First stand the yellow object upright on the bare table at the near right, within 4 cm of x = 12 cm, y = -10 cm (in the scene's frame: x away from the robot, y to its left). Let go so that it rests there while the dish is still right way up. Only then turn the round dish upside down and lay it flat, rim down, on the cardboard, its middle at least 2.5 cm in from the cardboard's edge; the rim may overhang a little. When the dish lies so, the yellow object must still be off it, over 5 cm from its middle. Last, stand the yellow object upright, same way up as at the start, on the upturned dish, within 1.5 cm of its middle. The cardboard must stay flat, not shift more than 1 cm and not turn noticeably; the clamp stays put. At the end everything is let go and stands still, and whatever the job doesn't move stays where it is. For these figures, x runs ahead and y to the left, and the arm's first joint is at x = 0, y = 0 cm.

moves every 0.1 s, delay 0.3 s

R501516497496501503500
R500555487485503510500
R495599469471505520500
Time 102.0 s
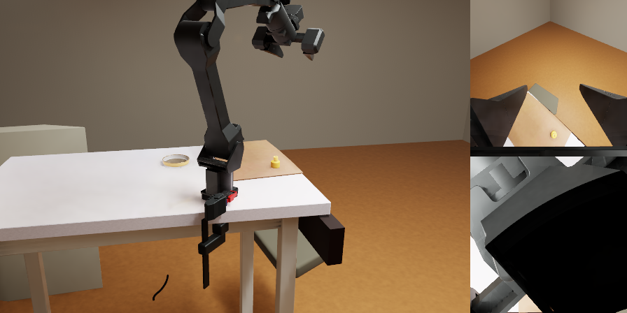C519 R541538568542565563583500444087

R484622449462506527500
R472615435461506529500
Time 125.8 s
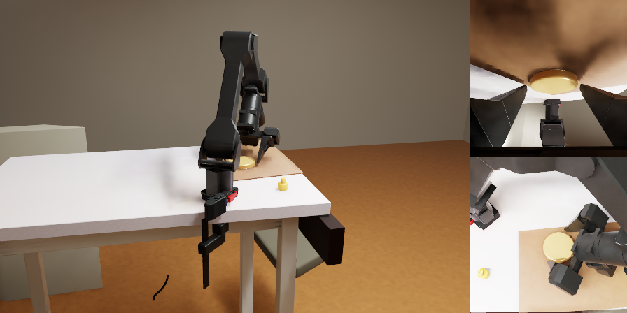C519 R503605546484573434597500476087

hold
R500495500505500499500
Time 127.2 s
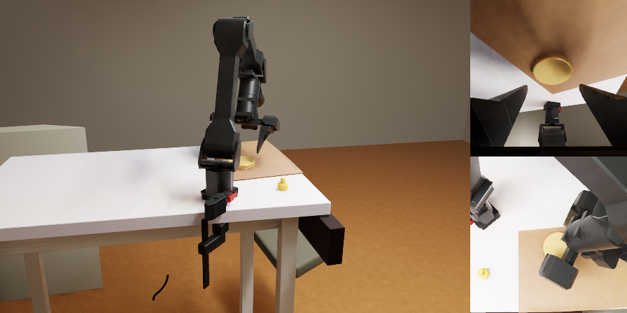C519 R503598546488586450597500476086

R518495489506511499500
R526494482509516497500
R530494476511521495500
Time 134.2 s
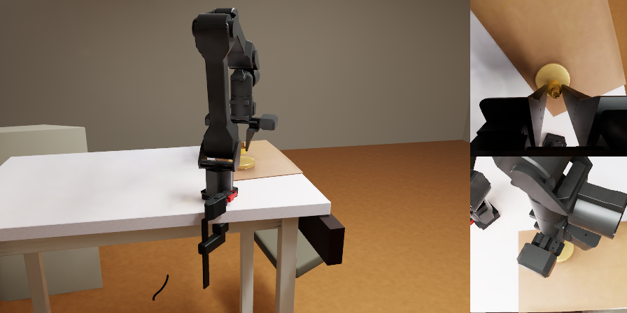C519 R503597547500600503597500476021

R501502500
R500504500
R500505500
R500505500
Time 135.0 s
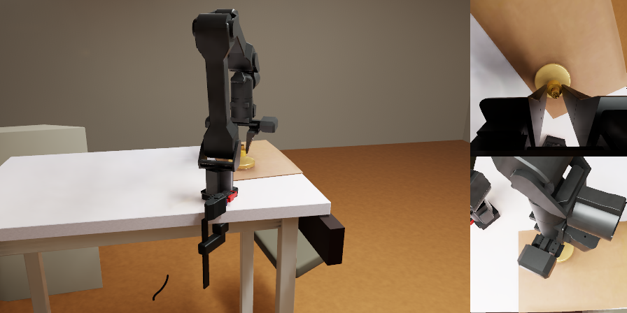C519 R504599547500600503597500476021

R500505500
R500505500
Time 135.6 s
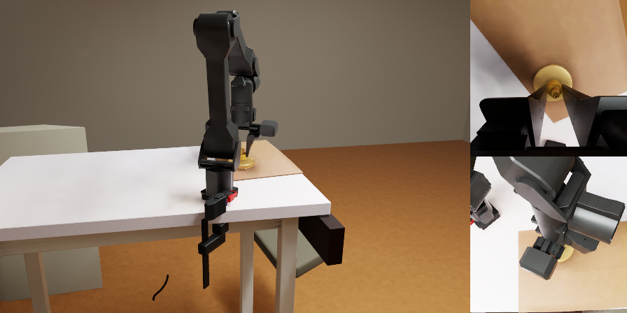C519 R504602547500600503597500476021

hold
hold
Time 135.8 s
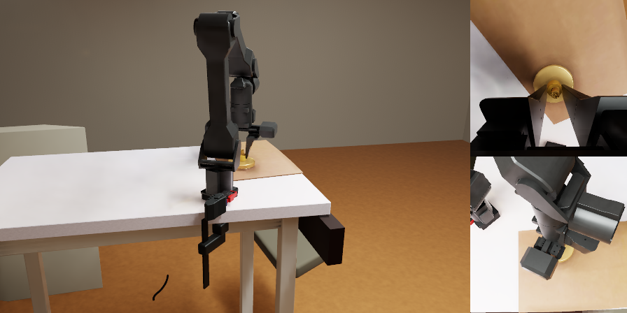C519 R503603547500600503597500477021

hold
R499500500500500500522
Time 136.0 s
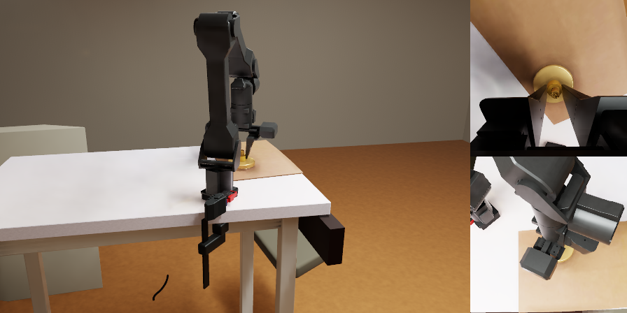C519 R504603547500600503597500476021

R499500500500500500522
R500500500500500500513
hold
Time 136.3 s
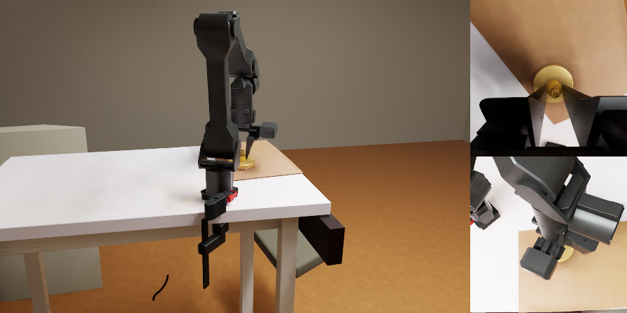C519 R503603547500600503597500476029

hold
hold
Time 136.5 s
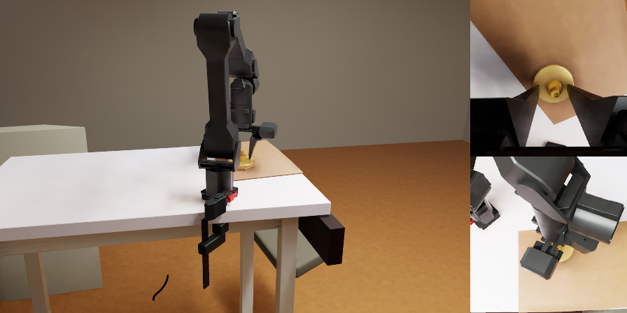C519 R503603547500600503597500476044

hold
R500494500500500500518
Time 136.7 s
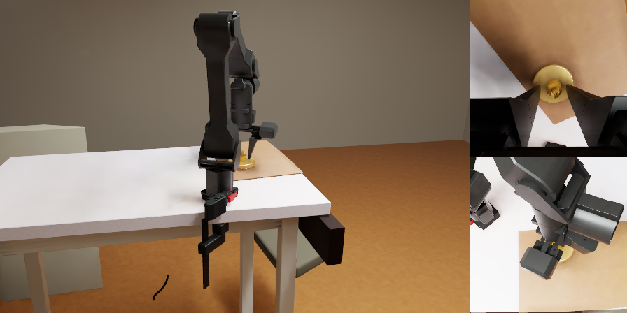C519 R503603547500600503597500476042

R500488500500500500518
R500484501500500500508
R500485501
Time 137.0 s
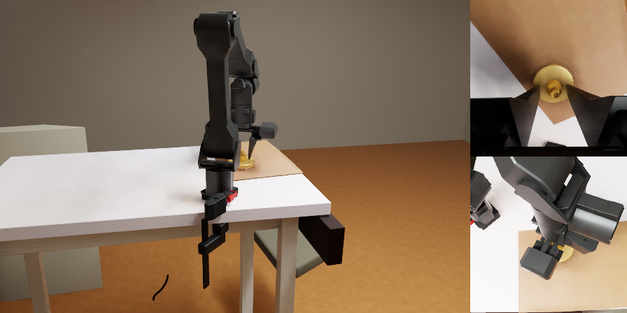C519 R503603547500600503597500476047

R500485501
R501485500
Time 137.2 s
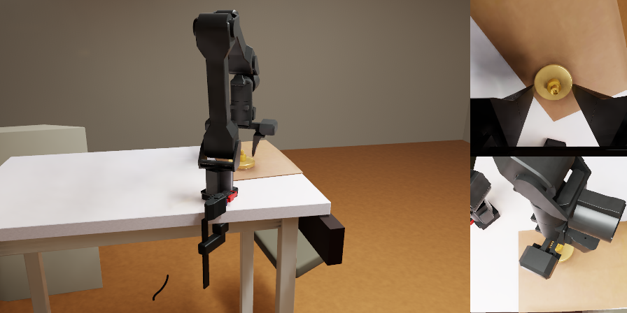C519 R503600547500600503597500476061

R501484500
R500484500
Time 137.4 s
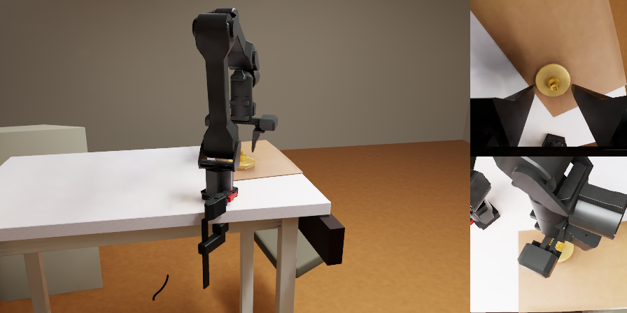C519 R503596547500600503597500476060

R500489500
R500489501
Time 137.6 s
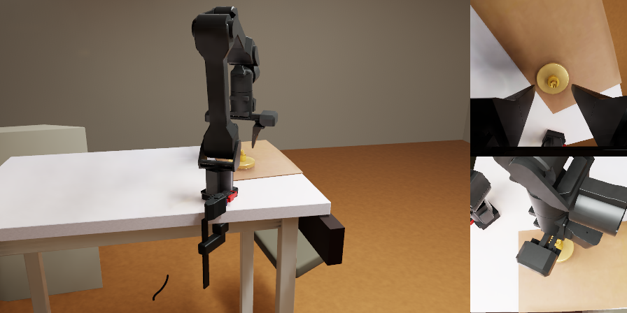C519 R503594547500600503597500476060

R500487501
R500491501
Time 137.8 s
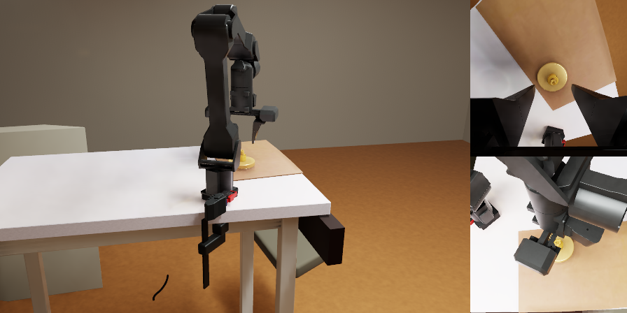C519 R504591547500600503597500476060

R500496500
hold
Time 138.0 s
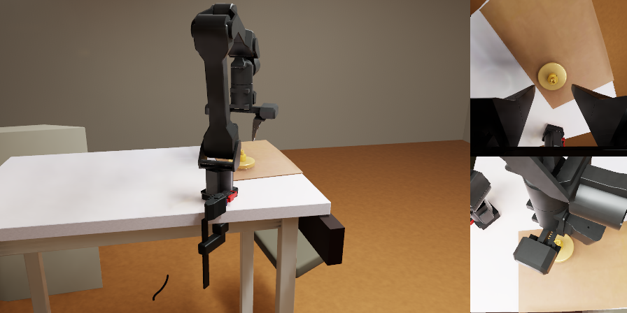C519 R503589547500600503597500476060

hold
hold
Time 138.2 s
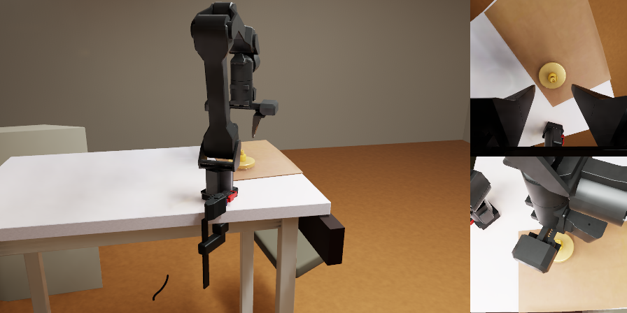C519 R503588547500600503597500476060

hold
hold
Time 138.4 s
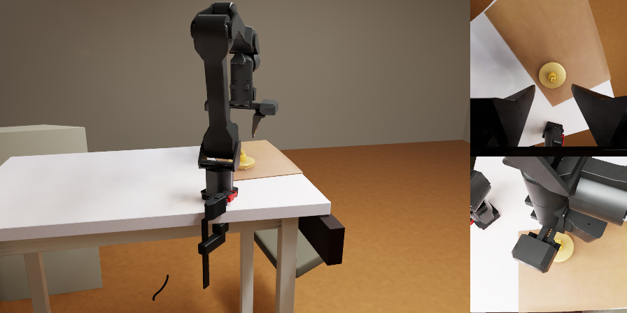C519 R503588547500600503597500476060

hold
hold
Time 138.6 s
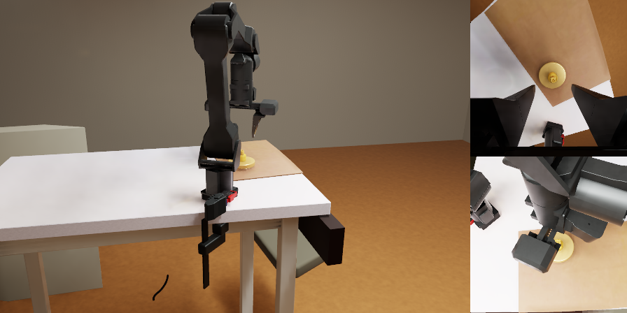C519 R503588547500600503597500476060

hold
hold
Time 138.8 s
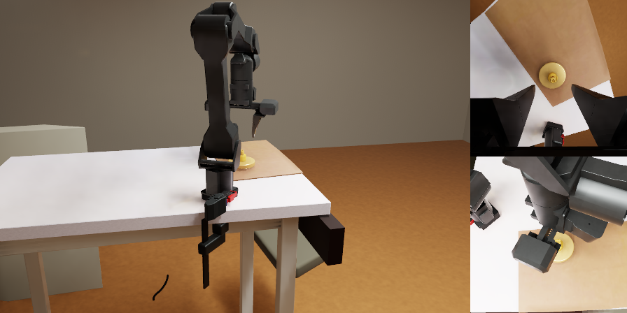C519 R503587547500600503597500476060

hold
hold
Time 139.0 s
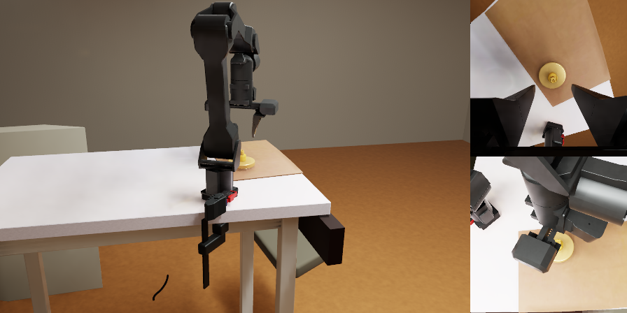C519 R503587547500600503597500476060

hold
hold
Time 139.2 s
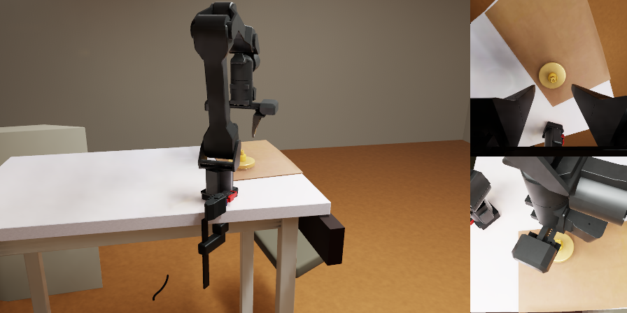C519 R503587547500600503597500476060

hold
hold
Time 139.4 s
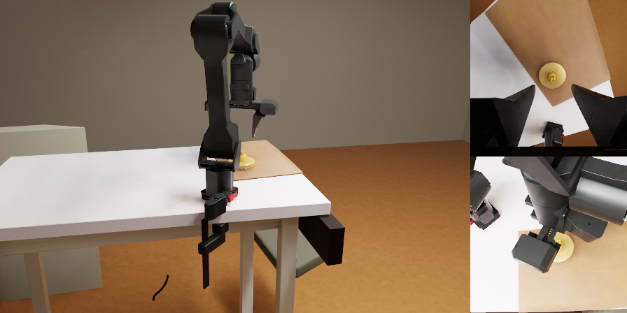C519 R503587547500600503597500476060

done
